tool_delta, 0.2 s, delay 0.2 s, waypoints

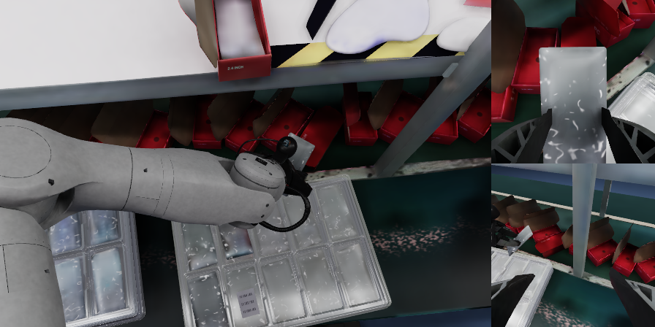R 418 524 180, -39 59 71, 89 3 46, 82. L 92 757 325, 34 79 51, 84 -1 -54, 50. Camera 877, 0 92 40, 100 0 0

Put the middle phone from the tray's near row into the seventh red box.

L512493512498503506458
